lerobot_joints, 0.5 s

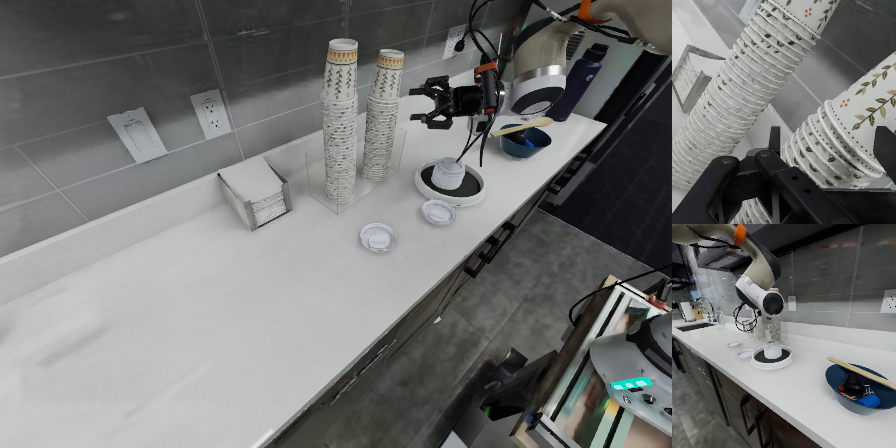R joints -23 17 4 -114 101 110 11, 703 -18 263, 65 76 -7, 65 -50 57, 67. Camera 271 601 579, 52 -43 -74, -63 -77 0
{"j1.pos": -23.0, "j2.pos": 17.4, "j3.pos": 3.6, "j4.pos": -114.3, "j5.pos": 101.0, "j6.pos": 109.8, "j7.pos": 11.3, "grip.pos": 77}

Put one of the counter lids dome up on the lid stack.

{"j1.pos": -19.0, "j2.pos": 8.5, "j3.pos": 5.7, "j4.pos": -126.9, "j5.pos": 98.9, "j6.pos": 122.3, "j7.pos": 24.9, "grip.pos": 61}
